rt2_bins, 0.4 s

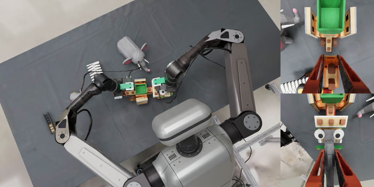R 314 -126 202, -1 1 -100, 91 -41 -1, 23. L 419 96 138, -14 -30 -94, -91 42 1, 31. Camera 151 139 1281, 18 -10 -98, -49 -87 0

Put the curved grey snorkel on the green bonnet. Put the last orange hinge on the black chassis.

0 128 128 125 128 128 128 230 128 128 128 128 128 128 207
